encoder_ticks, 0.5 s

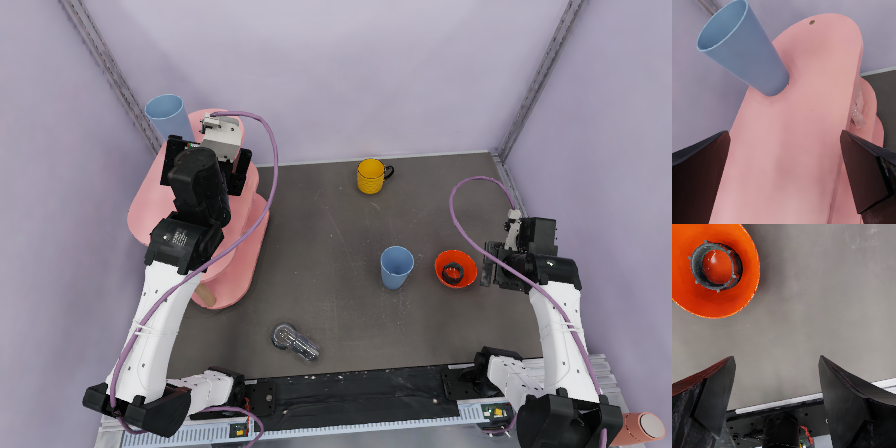R joints -14 56 54 -59 -1 0, 200 -354 154, 47 -11 -88, -24 -97 0, 67. L joints -21 73 95 -32 -33 24, 369 284 447, 96 22 -15, 13 -87 -47, 89. Camera -138 42 972, 55 -2 -84, -7 -100 -2
1889,2681,2658,1382,2042,2051,67,1809,2880,3129,1688,1669,2317,89

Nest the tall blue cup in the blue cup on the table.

1889,2681,2658,1382,2042,2051,66,1962,2956,3176,1848,1730,2048,89
